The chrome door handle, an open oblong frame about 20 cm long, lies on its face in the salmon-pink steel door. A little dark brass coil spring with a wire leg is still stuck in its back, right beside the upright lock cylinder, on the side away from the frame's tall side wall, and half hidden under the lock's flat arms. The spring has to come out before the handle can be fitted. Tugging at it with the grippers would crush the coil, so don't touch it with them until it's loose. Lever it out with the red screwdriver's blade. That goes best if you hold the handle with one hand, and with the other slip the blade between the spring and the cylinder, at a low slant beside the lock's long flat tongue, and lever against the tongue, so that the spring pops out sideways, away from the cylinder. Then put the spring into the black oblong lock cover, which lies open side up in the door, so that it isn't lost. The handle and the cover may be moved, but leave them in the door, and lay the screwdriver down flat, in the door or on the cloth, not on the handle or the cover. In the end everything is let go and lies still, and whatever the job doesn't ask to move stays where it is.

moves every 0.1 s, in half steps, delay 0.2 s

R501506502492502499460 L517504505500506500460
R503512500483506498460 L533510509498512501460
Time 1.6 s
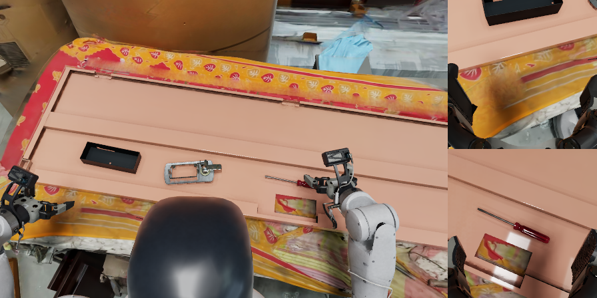C562 R581734363479557579597502524121e597747252 L388734348532559574592498461121e383737235

R508520504466510496460e564436538 L570520520498524501460e468466498
R509530505452514495460e594392553 L601526529498534504460e455456508
R521532506444516488461 L615542525492538506460
R522532505443518487476 L621540529495540504474
R531528506446522487491e551336572 L622536533498542504489
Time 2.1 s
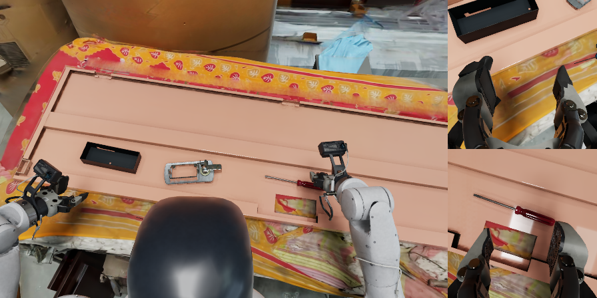C562 R581741363484578561599508515056e608734260 L405738352544560566584499445055e378732238

R532528505446526490500e523344576 L620536534497542505500e470468583
R533528506448536496500e505358576 L622534533497542505500e478472597
R536530507448546499500e487370577 L619534533497540505500
R540526511454556501500e478396569 L620532534498540504500
R537522514463560502500e472424561 L623530537498542504500
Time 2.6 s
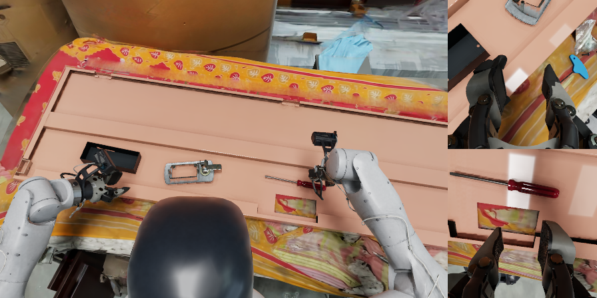C562 R582751362493596526600508497040e616705276 L437748358563564544558499419037e373727257

R528516516478558505500 L625530538497542503500
R512520511486556508500 L624526539497540503500
R507526505490558510500 L618526536497538503500
R504528505492558512500 L614526534500536503500e574482602
R511526504492562506500e464350522 L583518526500526503500e550472575
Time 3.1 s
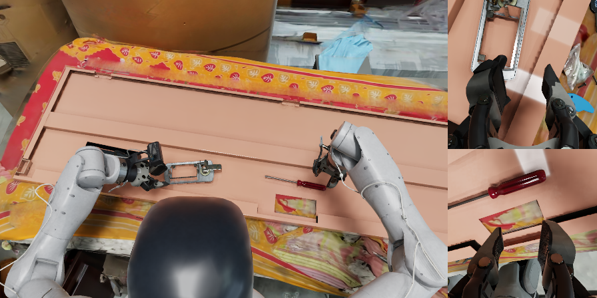C562 R587758363492600504583509446040e612691287 L467758365572567517525498403037e387731285

R525522506491576505500e452348526 L552512517500518503500
R548524508488596504500e446362525 L524504511498508501500
R563526508488610504500e446386523 L510500502
R568526512487618503500e454410519 Le485482504
R571528512485622504500e464436513 Le483480504
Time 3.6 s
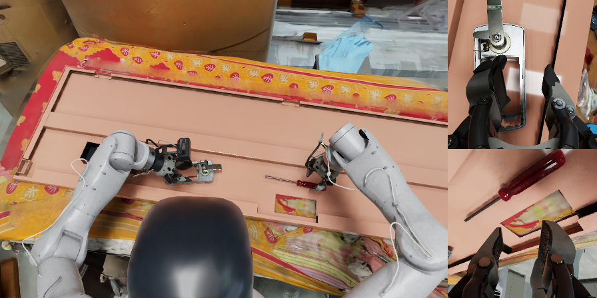C562 R580764363481598501563513423040e608678291 L483761368573568504508497400037e398728299

R569530509484622505500e469454512 L497500503
R562532507482618507500e474464513 L498500501
R552528501484598505500e474472513
R542524497485576504500e479478512
R530514496490546500500 Le490486503
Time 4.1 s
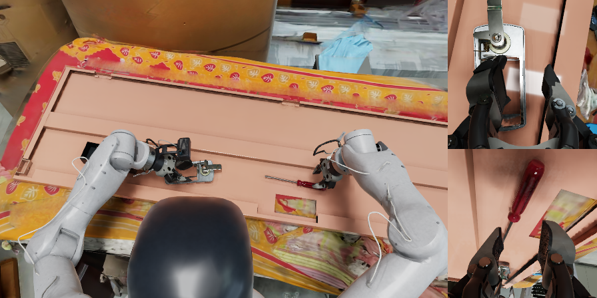C562 R584769365476597508508510401040e603669293 L483761368573568503508497400037e396726300

R516504497497514497500 Le490486503
R504498502 L497500503
hold
hold
hold
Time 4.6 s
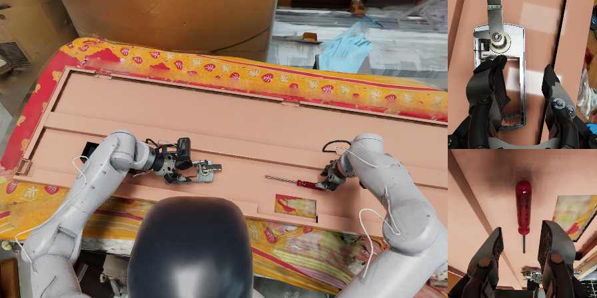C562 R588771365477597509481505402040e600667294 L483761368573568503508497400037e395724301

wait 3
R494510502 L501510502
R488518502499500498500 L505518503
R477536503496498495500 L508530501
R469548507498498494500 L508538501
R477546503 L504536499e500502497
R489540499 L500534497
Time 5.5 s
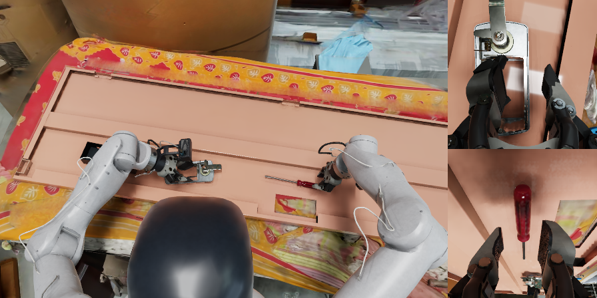C562 R586776365479597509481505402040e599668297 L484765370573568504508497400037e396725301

R496526501 L497524500
R497516503 L497514500
R498506504500500500460 L499506498500500500464
R497502503502500499460 L499502498502500499464
R497500503502498499475 L499502498500500500477
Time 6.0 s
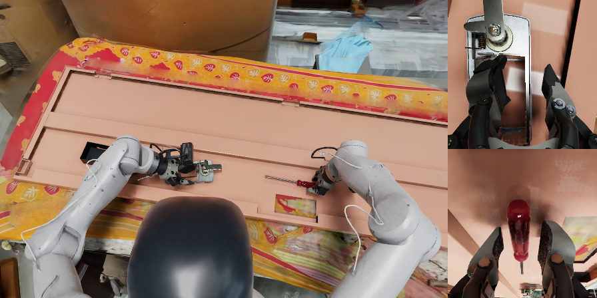C562 R584783365480598508481504402033e597672300 L484771370573568504508497400030e397725301

R496500501500498500480
R497500500498500501480
R497500500498500501480
hold
hold
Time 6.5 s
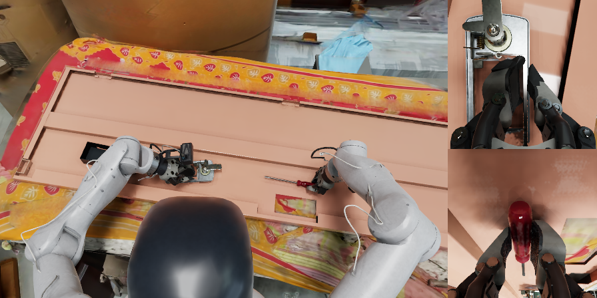C562 R584784365481598508481505402021e597671300 L484771369573568504508497400003e397725301

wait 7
R500482500
R500462500
R487438513519494495490
R475426523535490490490
R450424527550484488490
R440430533560480485490
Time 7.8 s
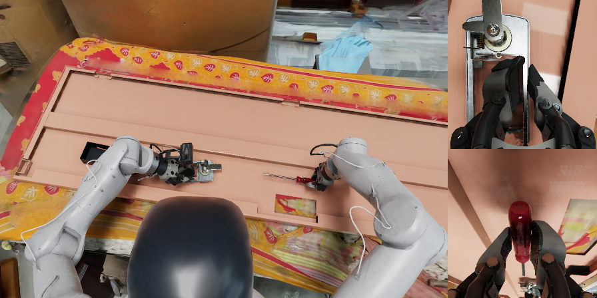C562 R581774368484597519486517402021e598666295 L484771369573568504508497400003e397725301

R432440527560478485490
R432446527560476485490e526496466
R433456526560476485490e522512482
R432460527561478487490
R436472523560480485490
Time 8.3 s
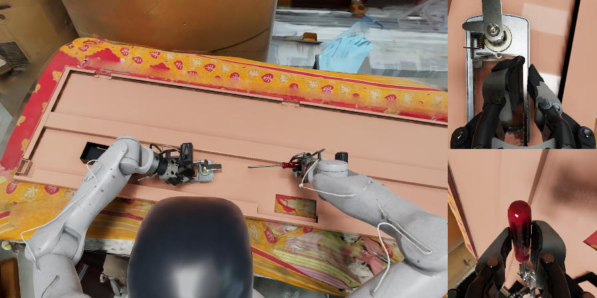C562 R566758380489573568512569428021e602659288 L484771369573568504508497400003e397725301

R436478523559478484490
R437486520557478482490
R438486522557478482490e461546563
R439490523555478482490e461560563
R443488525554480485490
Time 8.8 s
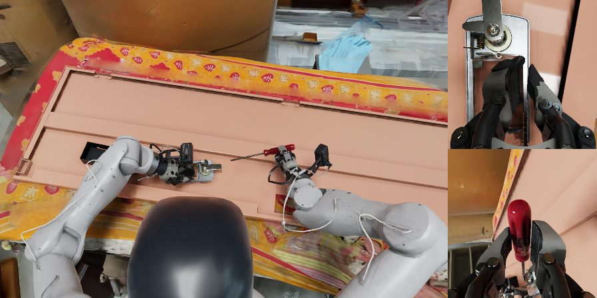C562 R551749389481531593531592476021e598664295 L484771369573568504508497400003e397725301

R444500517542484489490
R448516509528490490490e477566532
R456524500515496496490e495560517
R468530495
R477526493
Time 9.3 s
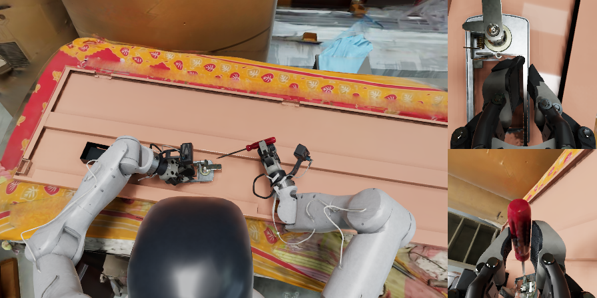C562 R537747394469497595543589517021e589678307 L484771369573568504508497400003e397725301

R481514495
R492504499e507510497
Re511508494
R507498502
R507498502
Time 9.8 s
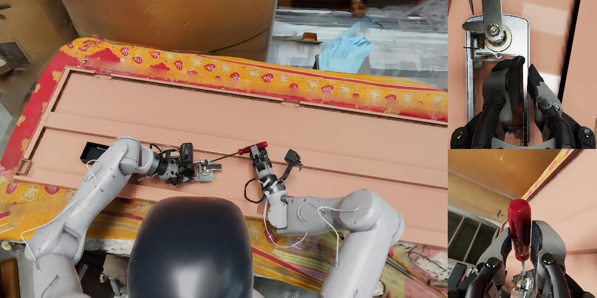C562 R531751392469496595543589518021e587685309 L484771369573568504508497400003e397725301

R504496502
R504496502
R504498502
R504498502
R504496502
R504496502
R504496502
R504496502
R504496502
R504498502
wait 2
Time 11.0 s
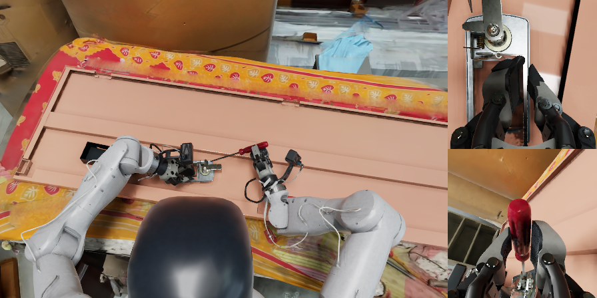C562 R532751393469496595542589518021e588685309 L484771369573568504508497400003e397725301

R499500498
R496502495
R492508491
R486514486
R480514488
R477512493e503518500
R476510496e503520500
R483512495
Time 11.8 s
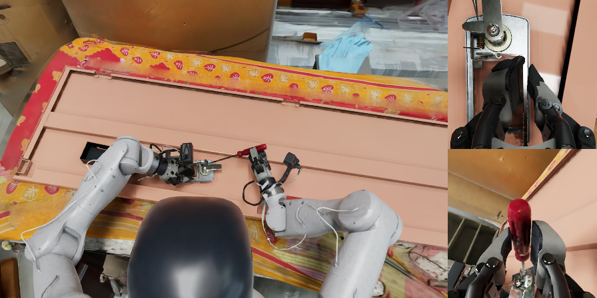C562 R530753391470495595543589518021e587687309 L484771369573568504508497400003e397725301

R485512497
R481510495
R485506497
R489506499
R494502499e506508498
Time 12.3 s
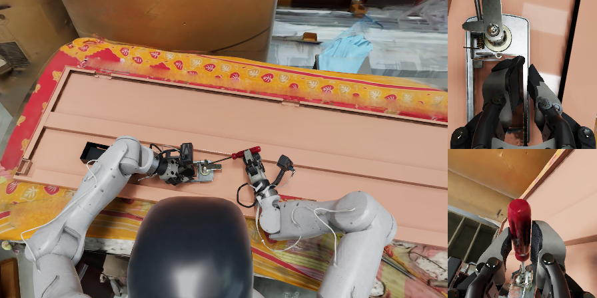C562 R526755390470496595542589518021e586690310 L484771369573568504508497400003e397725301

Re507506497
hold
hold
hold
hold
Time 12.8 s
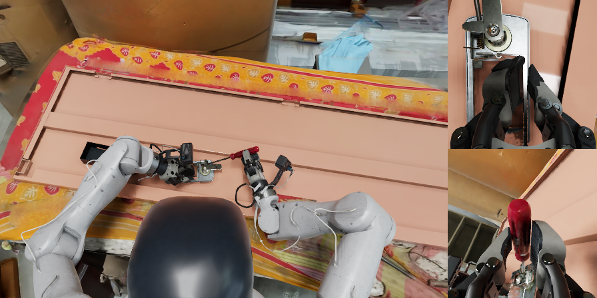C562 R525755390470496595542589518021e586692310 L484771369573568504508497400003e397725301

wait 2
R500502500
R499502498
R499502496500504500490
R499502493500508500490
R497502487500510500490
R497502484500512500490e505522496
R497502484500514500490e509528492
R503502485500516500490
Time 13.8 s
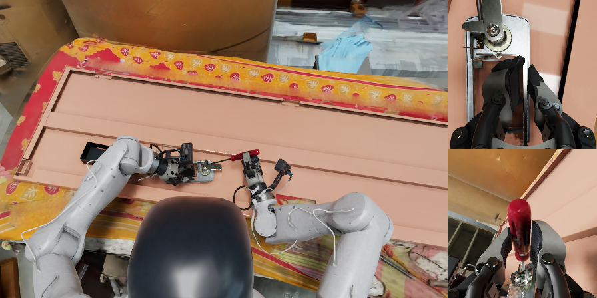C562 R525756388475496597544589515021e585693310 L484771369573568504508497400003e397725301

R503500485500516500490
R502502486500516500490
R500502484500514500490e508538491
R500502484500514500490e514546486
R505506483500516503490
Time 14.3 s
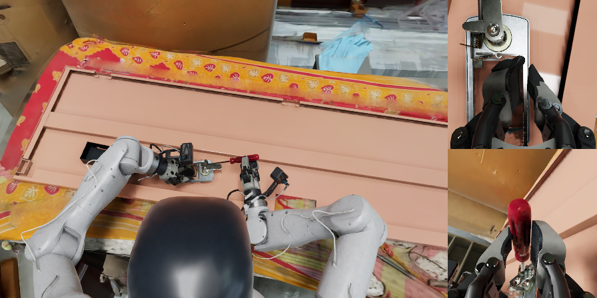C562 R525755384488495599546588510021e585699310 L484771369573568504508497400003e397725301

R502506483498514501490
R500506490499510498490e510542484
R501506492498508501490e516544479
R506508495
R503506497
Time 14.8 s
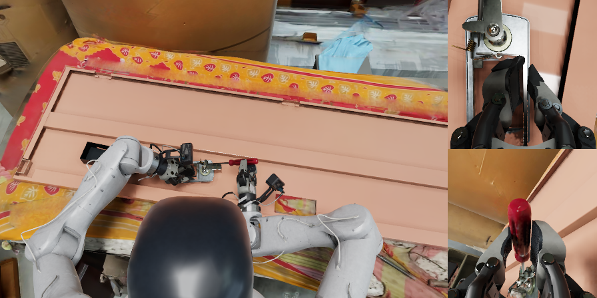C562 R525755380499494600547588505021e587708307 L484771369573568504508497400003e397725301

hold
hold
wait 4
R509498498
R517492496
R538482493e551504464
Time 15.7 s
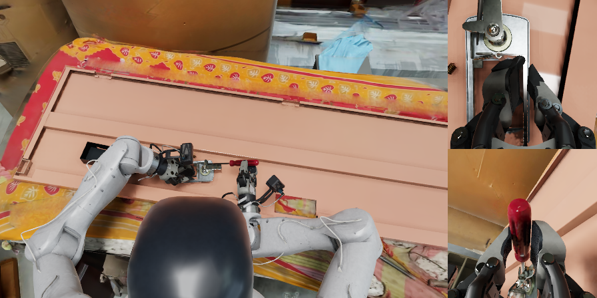C562 R525756380500495600546589504021e590710304 L484771369573568504508497400003e396725301

R551472490e568506448 Le488482504
R577460487493504503490 Le487478506
R582448488489504506490
R582468490470510517490e581464425 L499500496
R576500493449514526490e568472422 L498500491
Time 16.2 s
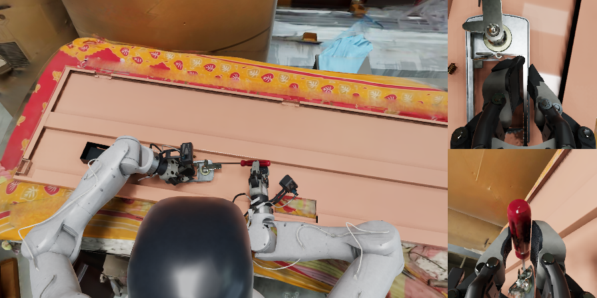C562 R538749377500500600545589500021e602708295 L484771370573568504509497400003e395722302

R571508492444514530490 L497500484e481484495
R569504493446516528490 L499500480e475482494
R569502496447516527490 L499500480
R568502499449514529490 L502500483
R574508499447516527490 L504498489499502498530
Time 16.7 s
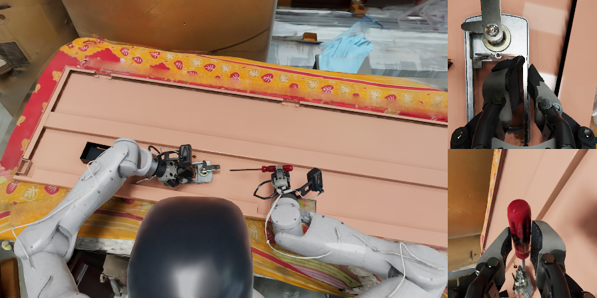C562 R553756372505549587524584452020e615700281 L483772368573568505509497400003e392720301

R577512503447518527490 L504498492499502498530
R575520504447518527490 L505498493500502497522e492482506
R577530503446518525490e494502512 L506496495500502497505e492478506
R575540501444516527490e487506528 L500482497
R571550499443516528490 L500468497
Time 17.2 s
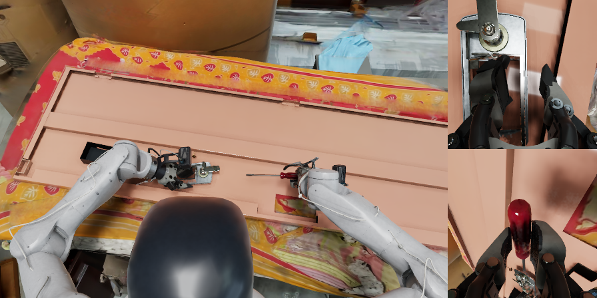C562 R569764367497587549499549413020e618694276 L483772366573568505509497400031e390718301

R561554502454516522490 L496450501500498500500
R549554504463512517490 L493436503498492501500
R524552501479506509490 L499450521493474508500
R526544507492504499490e475474536 L506474533490458516500
R513530507e485490520 L516486533487452518500
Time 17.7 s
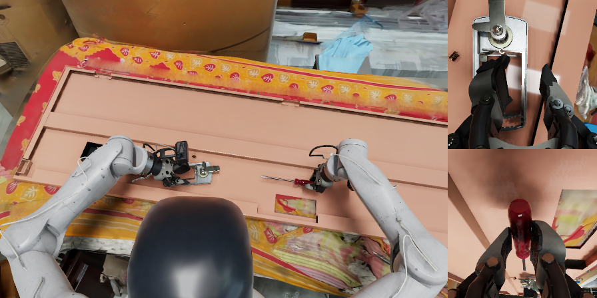C562 R581777365479597510483507402020e613693286 L480764368570571509517495402032e387713301

R503520503 L520488535487450518500
R501506507502500499520 L523490535489452519500
R501504504499500498520 L523492538488450520500
R501500502500500500516 L523492538487450518500
L521490539487450518500
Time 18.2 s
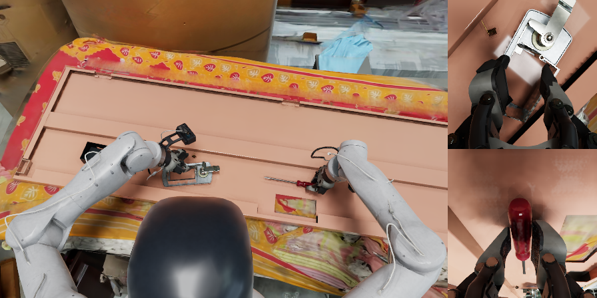C562 R584783365480598508482504402029e610690290 L480764382545585528564492423032e393710307

R501486502e497476503 L521492542488448520500
R500474503e497468503 L522492544488448520500
R501440504503500497500 L520498541488452520500
R501416502506500498500 L517502540489456519500
R503396495517500499500 L513522526494472512500
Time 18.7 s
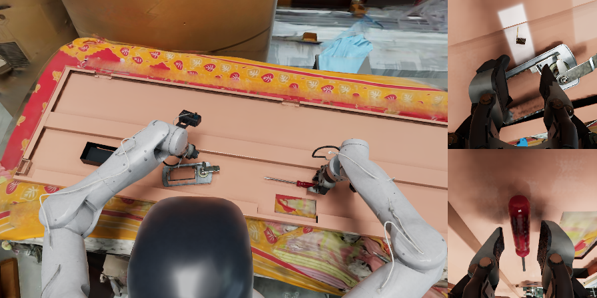C562 R584780365480598507482504402038e610687289 L480765394511595530594500466032e411706317

R506388488524500501500 L510542512497488505500
R502412486520500502500 L505544503e517502502
R502438493514502502500 L507532499e506498501
R499468498508502501500 L504510502
R500486503 L507500502
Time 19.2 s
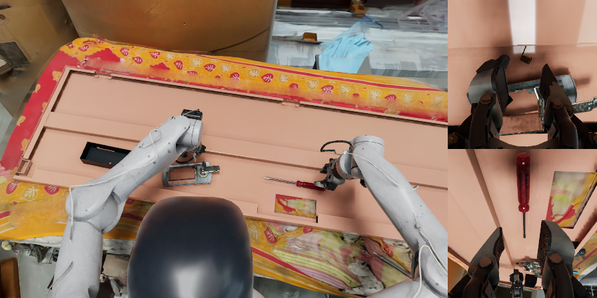C562 R585759362481596519483516403038e616680278 L480773398498597526599506484032e425704321

R500496503 L510496500
R500496503 L510496500
R500496503 L510496500
R500496503 L510496500
R501496504 L510496500
R501496504 L510496500
R500496503 L508498501
R500496503 L504498499
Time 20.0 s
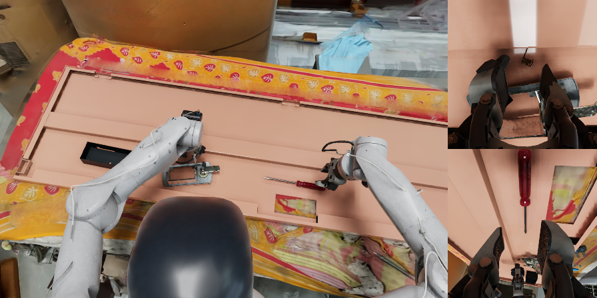C562 R585757362481596521482518403038e617680275 L481774398498596526598507484032e425704321

R500496503 L502500499
L500500500
hold
hold
hold
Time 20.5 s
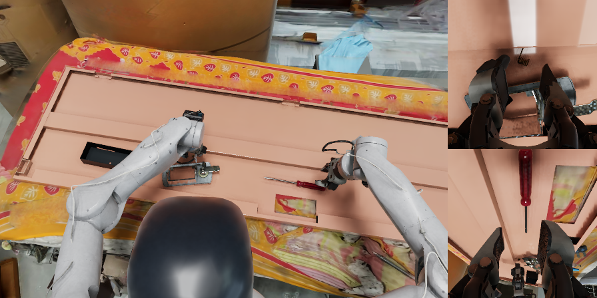C562 R585756362481596522482518403038e617680275 L481774398498596527598506483032e426704321

hold
L497506503
L497512503
L497524500
L499534498
L499534496
L499530496
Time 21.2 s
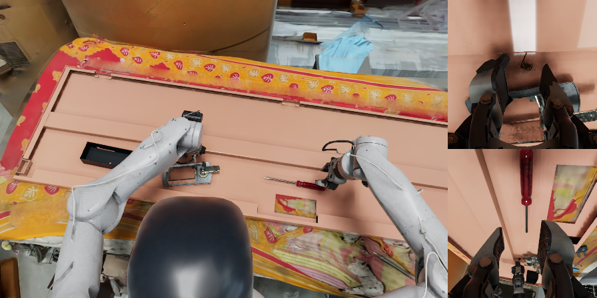C562 R585756362481596522482519403038e617680275 L480776399498596527598506484032e426705321

L500522497
L502516499
L502516499500502500494
L500516497501502502494e497498500
L500516497501502502488e497498500
